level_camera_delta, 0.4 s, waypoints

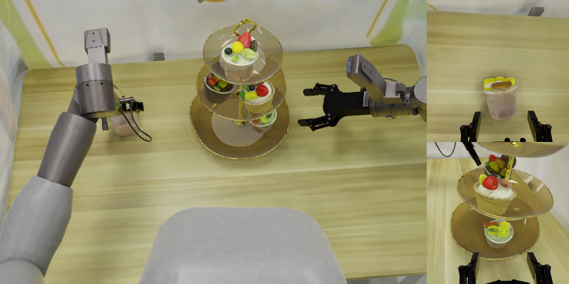R 202 939 664, -87 44 23, 21 -8 97, 70. L -205 955 664, 2 89 46, 99 -9 12, 69. Camera 1047, 0 85 52, 100 0 0

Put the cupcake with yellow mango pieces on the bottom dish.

R500500500500500500501 L497495507476496492501
